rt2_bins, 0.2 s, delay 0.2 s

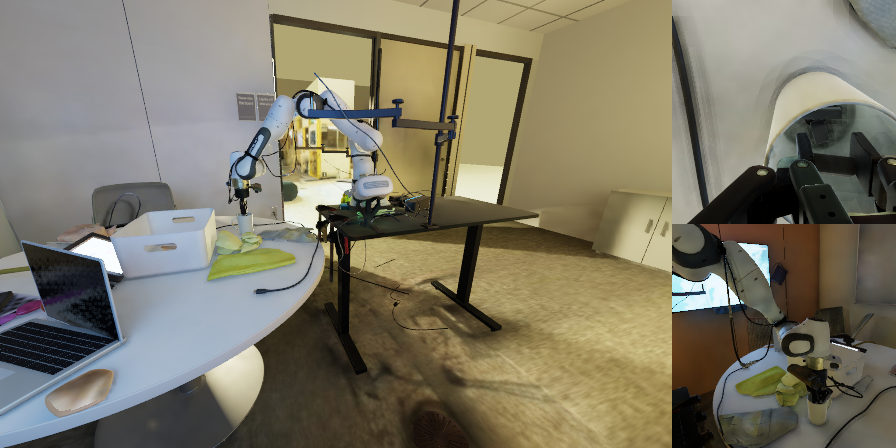R 625 -140 88, 0 -1 -100, 0 100 -1, 29. Camera 519 1218 445, -28 -91 -30, -96 29 0

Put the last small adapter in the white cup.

0 128 128 128 128 128 128 254
